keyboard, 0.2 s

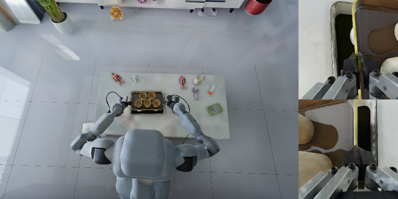R 158 1378 406, -31 85 42, 94 34 2, 3. L -156 1381 400, 31 85 42, 94 -34 2, 3. Camera 1494, 1 96 29, 100 -1 0

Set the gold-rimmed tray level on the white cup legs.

R> a1 f4 w3 x3 L> f4 w3 x3
